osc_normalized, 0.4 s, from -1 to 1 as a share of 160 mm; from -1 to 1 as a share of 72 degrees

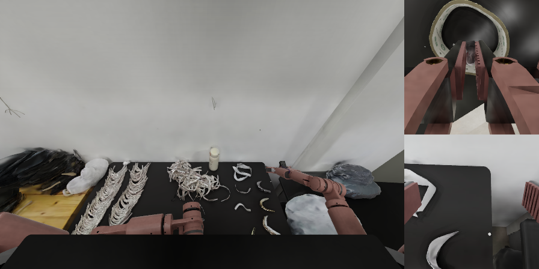R 573 -446 159, 73 2 -68, 3 -100 1, 81. L 233 34 83, 0 0 -100, -65 -76 0, 8. Base. Camera 56 0 884, 75 0 -66, 0 -100 0

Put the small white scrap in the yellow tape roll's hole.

[0.000, 0.000, 0.000, 0.000, 0.000, 0.000, -1.00, 0.007, -0.013, -0.022, -0.001, -0.001, -0.002, 1.00, 0.000, 0.000, 0.000]
